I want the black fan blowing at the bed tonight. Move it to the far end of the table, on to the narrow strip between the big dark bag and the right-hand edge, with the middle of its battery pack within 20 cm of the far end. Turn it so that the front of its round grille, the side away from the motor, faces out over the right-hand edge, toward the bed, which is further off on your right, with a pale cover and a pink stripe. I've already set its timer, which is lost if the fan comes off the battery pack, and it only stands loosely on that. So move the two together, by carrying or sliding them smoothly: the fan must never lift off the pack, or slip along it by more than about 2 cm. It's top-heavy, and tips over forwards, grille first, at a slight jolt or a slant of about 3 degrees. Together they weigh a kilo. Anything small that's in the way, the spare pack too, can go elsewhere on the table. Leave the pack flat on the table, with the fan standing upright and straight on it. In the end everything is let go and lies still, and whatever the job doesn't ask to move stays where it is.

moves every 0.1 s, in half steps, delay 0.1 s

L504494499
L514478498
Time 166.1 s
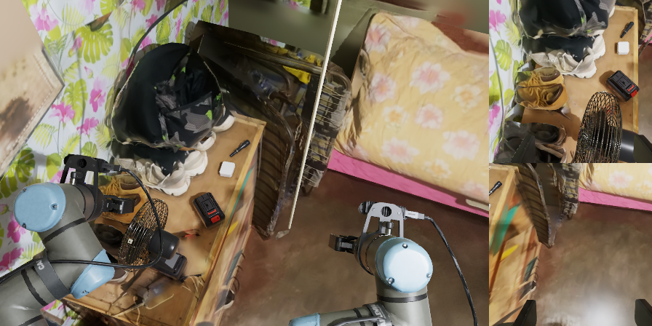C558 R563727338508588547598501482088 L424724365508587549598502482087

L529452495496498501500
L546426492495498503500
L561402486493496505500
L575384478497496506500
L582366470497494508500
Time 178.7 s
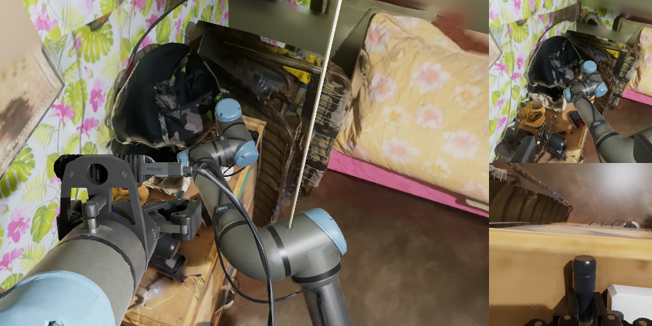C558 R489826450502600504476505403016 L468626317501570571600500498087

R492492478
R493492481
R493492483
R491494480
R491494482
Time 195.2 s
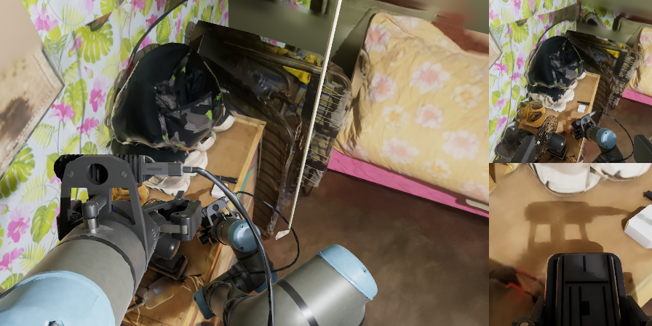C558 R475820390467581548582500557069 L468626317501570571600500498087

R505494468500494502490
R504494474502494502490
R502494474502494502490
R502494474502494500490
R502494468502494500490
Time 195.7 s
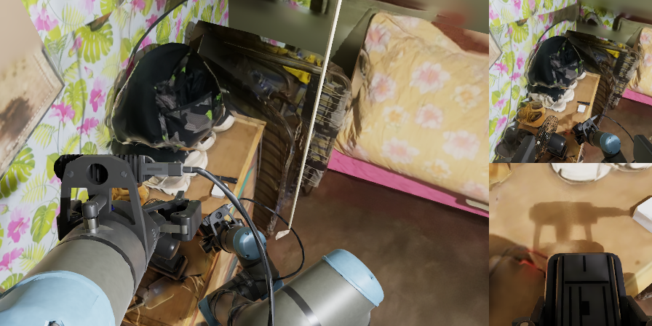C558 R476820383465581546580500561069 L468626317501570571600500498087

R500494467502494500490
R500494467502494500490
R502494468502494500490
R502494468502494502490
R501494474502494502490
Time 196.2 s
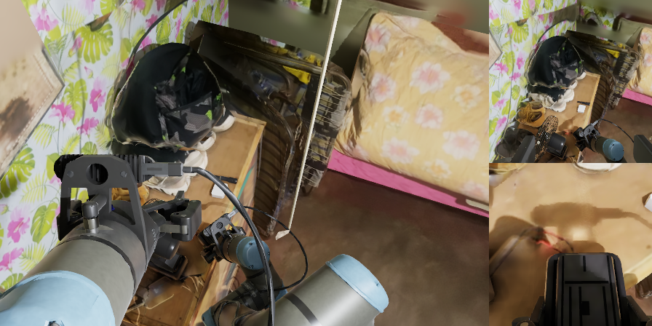C558 R477820375463581545577500564069 L468626317501570571600500498087

R499494473500494502490
R497494473500494500490
R496496467500494500490
R496496467502492500490
R496494467502492500490
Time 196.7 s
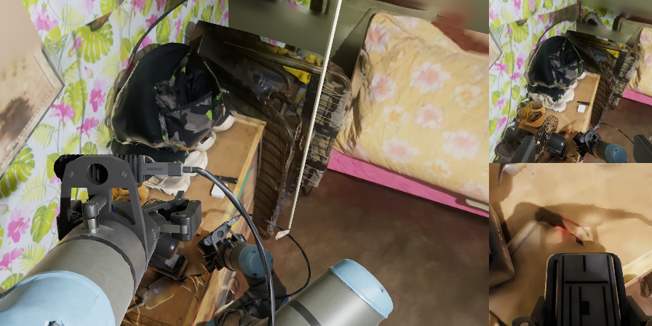C558 R477820369461582543574500568069 L468626317501570571600500498087

R495494469502492500490
R493494468502494502490
R497496473
R493494472502494502490
R493494472500494500490
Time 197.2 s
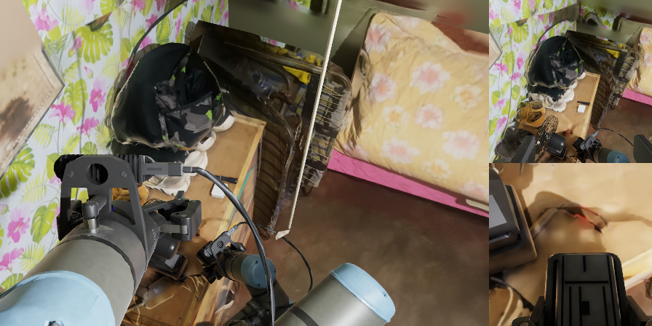C558 R476820362458581541571500571069 L468626317501570571600500498087

R491494468502492500490
R491496468500492500490
R491496468502492500490
R489496470500492500490
R491496468502494500490
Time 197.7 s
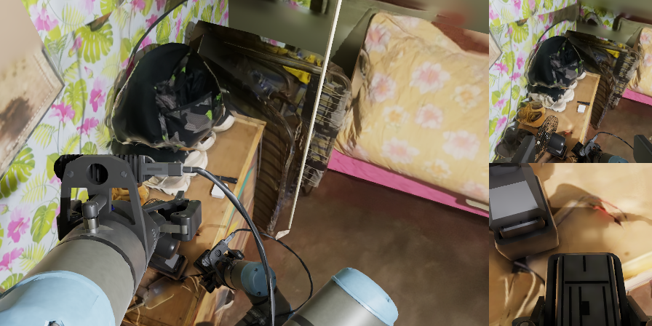C558 R474820354457581538566500575069 L468626317501570571600500498087

R492494474502494502490
R491496472
R489496472500494502490
R487496467500492500490
R489494470502492500490
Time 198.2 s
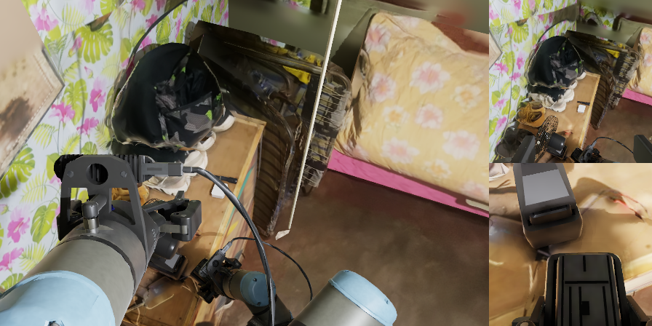C558 R472820347454581536562500578069 L468626317501570571600500498087

R489496468502492500490
R489496470502494502490
R489496470500492502490
R490496474500494502490
R486494477502494500490
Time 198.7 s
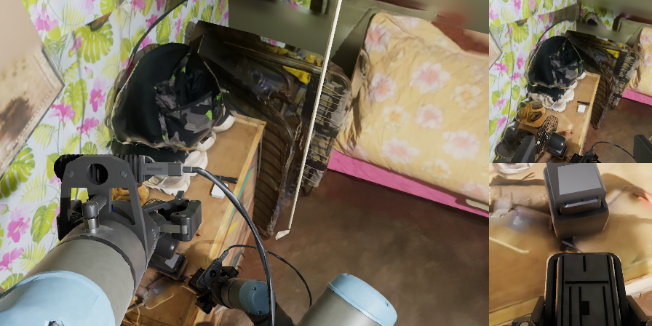C558 R470820341452581534558500581069 L468626317501570571600500498087

R482496477502494500490
R476496476502492500490
R476496476500492502490
R474496477500492502490
R476496476500492502490
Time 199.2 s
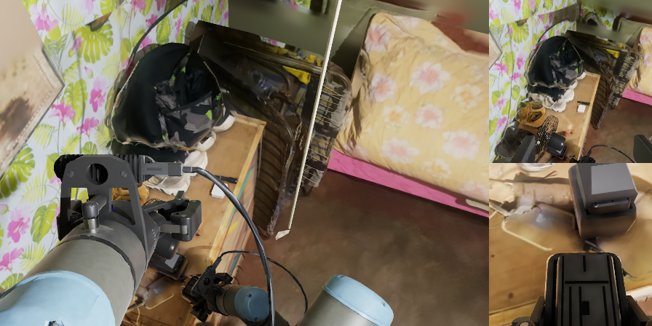C558 R466820336451581531554500584069 L468626317501570571600500498087

R476496476502492500490
R481496480502494500490
R476496486502494500490
R474496487500494502490
R468496486500492502490
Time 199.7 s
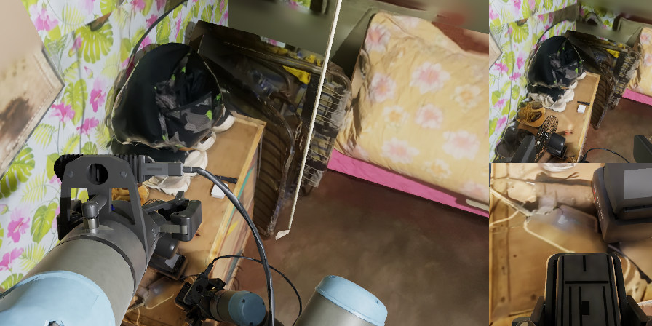C558 R461820331449581529549500587069 L468626317501570571600500498087

R468498486500492500490
R466498486502492500490
R466498486502494500490
R468498486500494502490
R473496489
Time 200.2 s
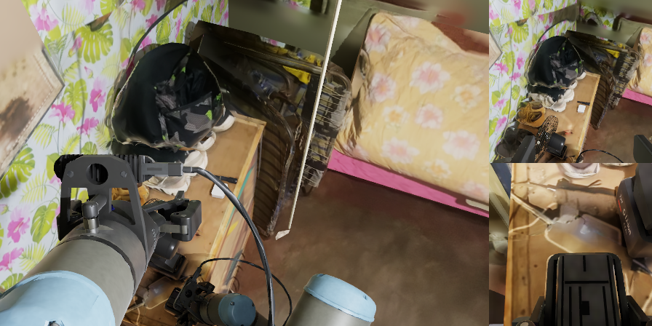C558 R454820328448581526544500590069 L468626317501570571600500498087

R473498493500494500490
R468498496
R464498500502494500490
R466500498
R466500498500496502490
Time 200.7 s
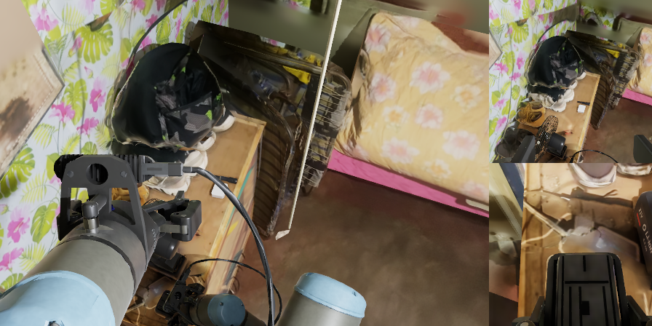C558 R447820327447581524541500591069 L468626317501570571600500498087

R464500496500496502490
R466498498
R470498497500496500490
R474500499
R475500502
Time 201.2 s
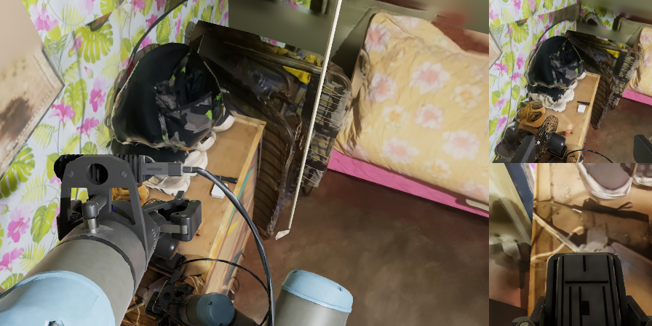C558 R441820326446581522538500592069 L468626317501570571600500498087

R477502504
R479500504
R481502503502498500490
R481500503
R483500503
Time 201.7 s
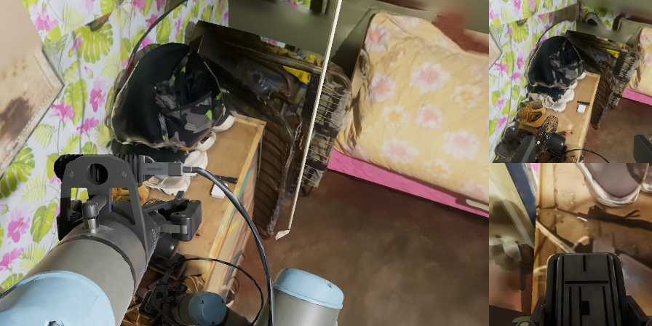C558 R436821327446581522537500593069 L468626317501570571600500498087

R483498503
R486498502
R487500502
R489500502
R489500502
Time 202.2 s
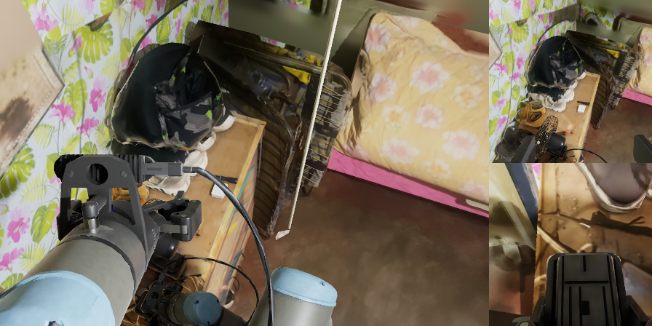C558 R434821327446581522537500593069 L468626317501570571600500498087

R490498500
R492498501
R494500501500498502490
R496500501
R494502501
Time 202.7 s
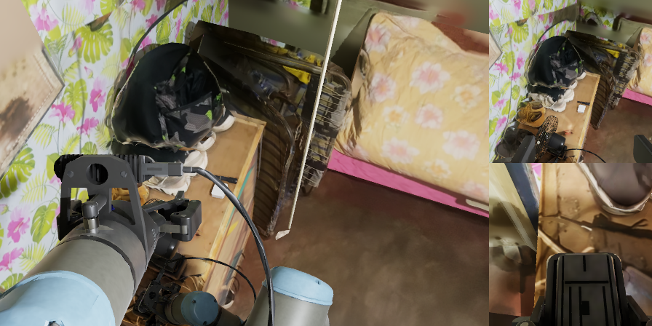C558 R432822327446581521537500593069 L468626317501570571600500498087

R494500501
R493502503
R496500501
R496502501
R496502501
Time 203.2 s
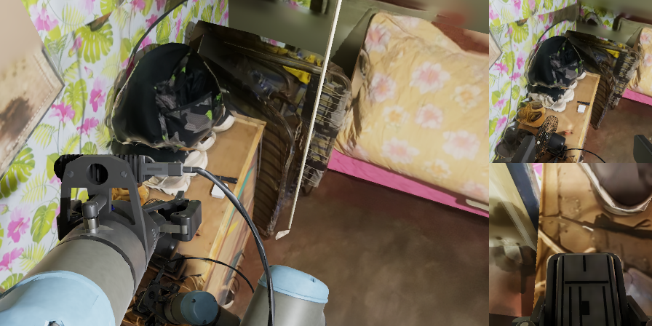C558 R432823327446581521537500593069 L468626317501570571600500498087

R496502501
R494502501
R494500501
R496500501
hold
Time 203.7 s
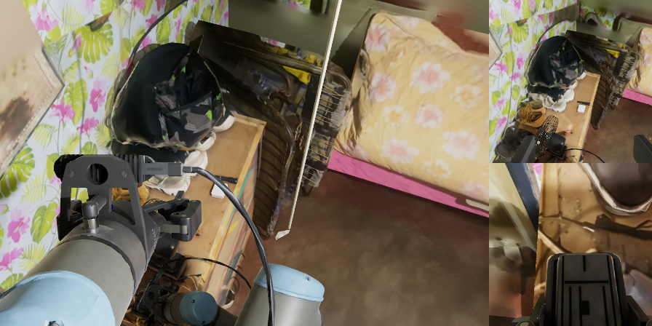C558 R431823328445581521537500593069 L468626317501570571600500498087

hold
hold
R498500500500500500519
R498500500500500500519
R500500500500500500519
R500500500500500500509
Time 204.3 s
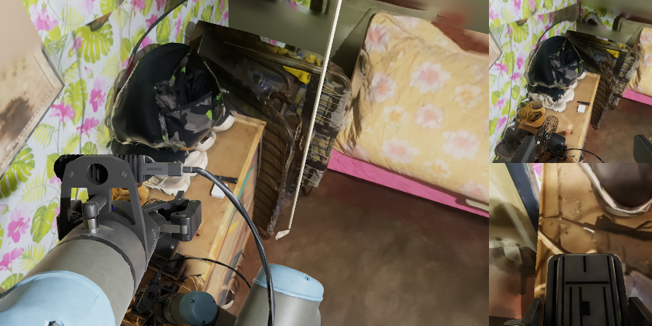C558 R431823328445581521537500593088 L468626317501570571600500498087

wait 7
R509490497
R515482495
R524476492
R522476492
R524476490
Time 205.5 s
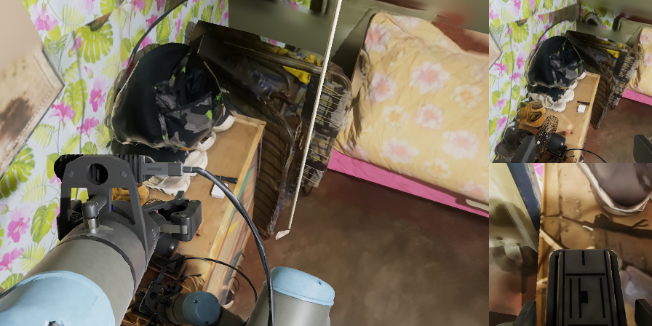C558 R434820327445581521537500593088 L468626317501570571600500498087

R522474490
R524476490
R524478492
R526480492
R526480490
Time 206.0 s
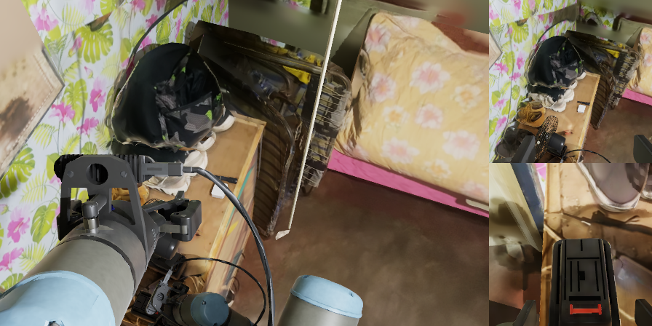C558 R439815325445581522537500593088 L468626317501570571600500498087

R526480490
R526480490
R526480490
R526480490
R524484492
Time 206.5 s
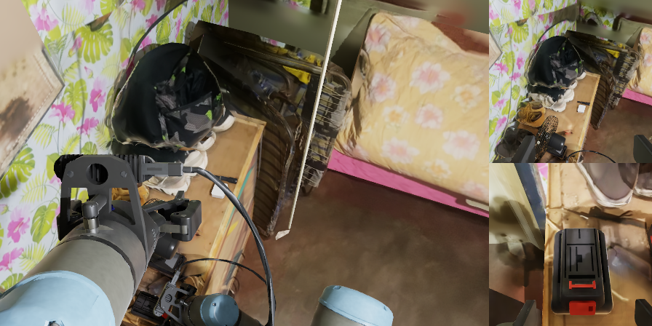C558 R445811322445581522537500593088 L468626317501570571600500498087

R521488496
R517492497
R515494496
R513494496
R513494496
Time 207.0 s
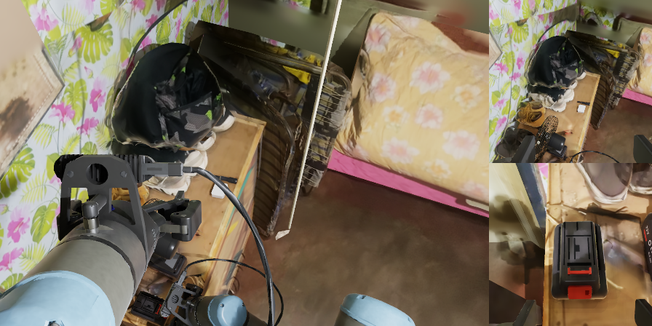C558 R449809321445581522537500593088 L468626317501570571600500498087

R513494498
R511494498
R511496498
R509496497
R509496497
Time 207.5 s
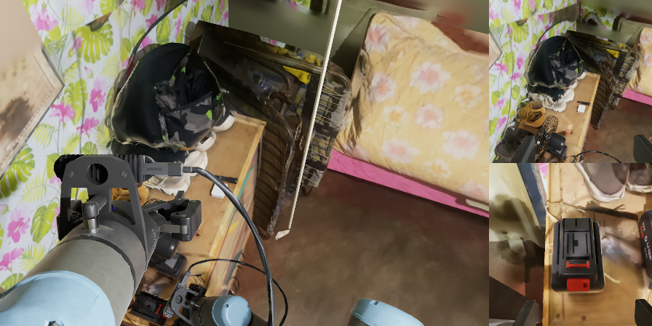C558 R451808321445581522537500593088 L468626317501570571600500498087

R507496497
R507496497
R506498499
R506498499
R506498499
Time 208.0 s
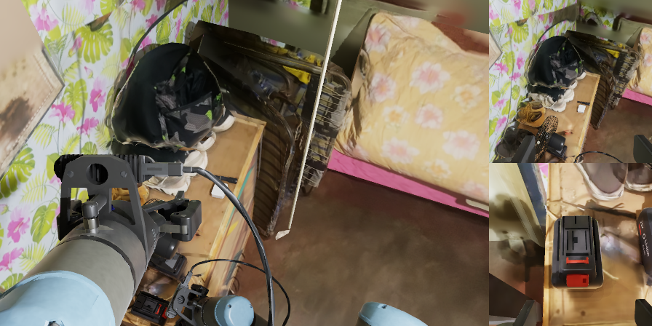C558 R452807321445581522537500593088 L468626317501570571600500498087

R506496499
R506496499
R506498499
R505498497
R505498497
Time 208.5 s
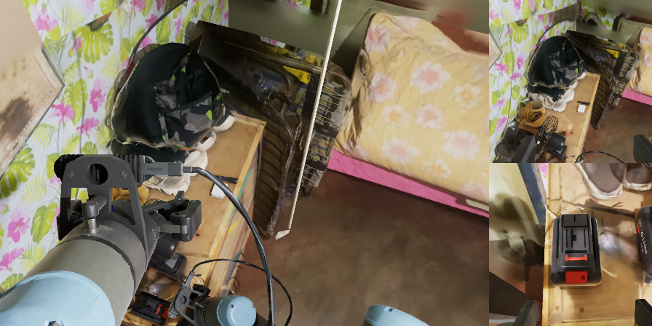C558 R453807320445581522537500593088 L468626317501570571600500498087

R505496497
R504498499
hold
hold
hold
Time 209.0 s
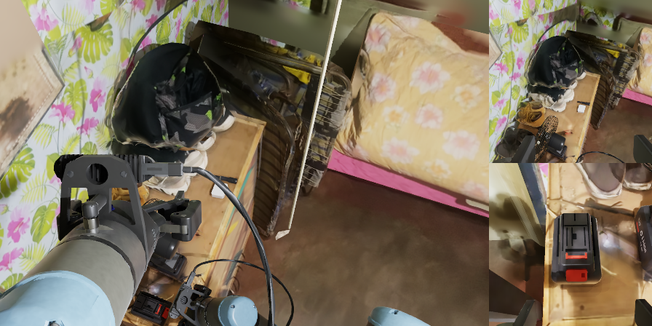C558 R454806320445581521537500593088 L468626317501570571600500498087

hold
R500500502
R496500510499500504500
R490500523501502508500
R486502534500502514500
R484504544501502518500
R488506555501502520500
R491508561502504523500
